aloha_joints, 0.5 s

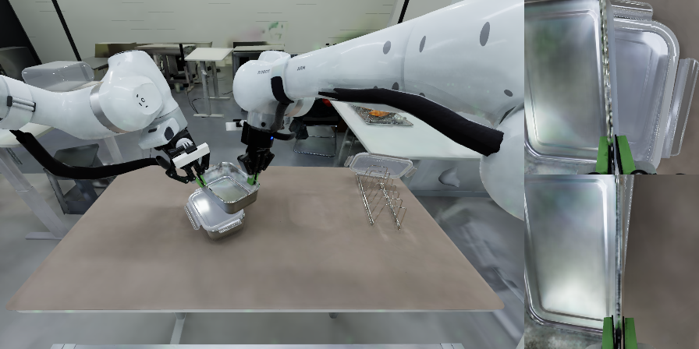R joints 53 21 -19 -92 21 108 -13, 481 35 156, -18 17 -97, 66 -71 -25, 6. L joints -31 -12 12 -132 -17 126 131, 464 184 159, 0 -31 -95, -66 71 -23, 6. Camera -40 22 566, 80 -2 -60, -1 -100 3
[-0.549, -0.203, 0.210, -2.298, -0.299, 2.199, 2.290, 0.07, 0.932, 0.361, -0.337, -1.598, 0.368, 1.882, -0.235, 0.07]

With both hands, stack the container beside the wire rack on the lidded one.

[-0.536, -0.154, 0.275, -2.252, -0.311, 2.129, 2.528, 0.00, 0.987, 0.362, -0.328, -1.632, 0.383, 1.970, -0.032, 0.00]
